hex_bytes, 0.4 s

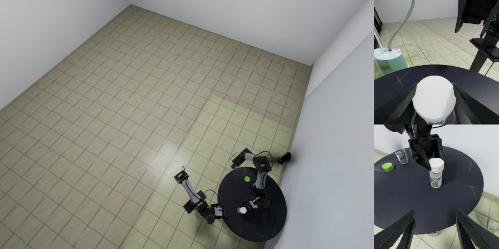R 279 1529 33, 89 46 4, 5 -1 -100, 60. L 451 1563 40, -81 27 -52, -54 0 84, 48. Camera 2056, 0 88 47, 100 0 0

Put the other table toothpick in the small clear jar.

8008008008008008006246BA8198438297A879D9F6
